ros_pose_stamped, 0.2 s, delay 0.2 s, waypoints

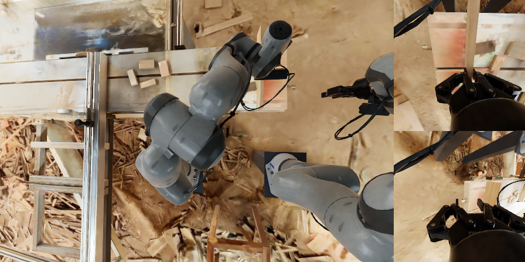R 332 -401 267, 0 47 -88, 0 88 47, 59. L 481 -136 209, 0 1 -100, 1 100 1, 18. Camera 152 6 1148, 3 18 -98, 1 -98 -18
right_pose: {position: {x: 0.3321, y: -0.4013, z: 0.2669}, orientation: {x: 0.001, y: 0.971, z: 0.240, w: 0.002}}
right_gripper: {position: 0.0593}
left_pose: {position: {x: 0.4810, y: -0.1361, z: 0.2092}, orientation: {x: -0.003, y: -1.000, z: -0.007, w: 0.001}}
left_gripper: {position: 0.0178}

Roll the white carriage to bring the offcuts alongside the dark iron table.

right_pose: {position: {x: 0.3303, y: -0.4024, z: 0.3086}, orientation: {x: 0.003, y: 0.971, z: 0.241, w: 0.004}}
right_gripper: {position: 0.0872}
left_pose: {position: {x: 0.4770, y: -0.0889, z: 0.2091}, orientation: {x: -0.005, y: -1.000, z: -0.004, w: -0.001}}
left_gripper: {position: 0.0000}
